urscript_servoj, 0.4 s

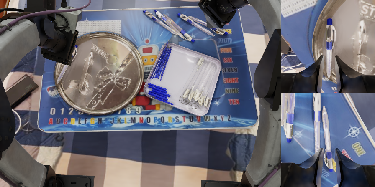R joints 3 139 118 -51 -23 -52, 522 -189 31, 27 40 -88, 84 -53 2, 23. L joints 2 109 71 -35 4 18, 373 258 34, 29 -7 -95, -30 -95 -2, 22. Camera 53 8 733, 30 3 -95, 4 -100 -2
servoj([0.0455, 2.4290, 2.0544, -0.8817, -0.3936, -0.9053]) # right
rq_move(188) # right
servoj([0.0264, 1.8972, 1.2332, -0.6117, 0.0734, 0.3184]) # left
rq_move(191) # left

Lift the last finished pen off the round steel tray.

servoj([0.0439, 2.3403, 2.0500, -0.8742, -0.3967, -0.8957]) # right
rq_move(189) # right
servoj([0.0213, 1.9317, 1.2331, -0.6051, 0.0746, 0.3219]) # left
rq_move(192) # left
